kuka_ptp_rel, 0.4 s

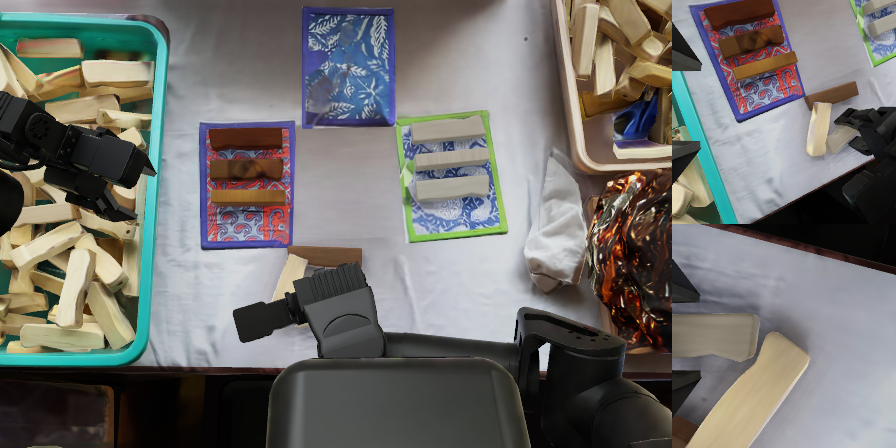R joints -24 -9 86 -92 56 66 78, 235 41 19, 0 0 -100, 96 30 0, 51. L joints -17 58 -27 -97 -6 -2 -85, 373 296 194, -15 -41 -90, -94 34 0, 54. Camera 146 33 1171, 19 0 -98, 0 -100 0

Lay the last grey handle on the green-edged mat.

R: PTP_REL {A1 0.07, A2 0.02, A3 -0.03, A4 0.13, A5 0.09, A6 -0.09, A7 -0.12}
R: GRIP(0.0)
L: GRIP(54.9)
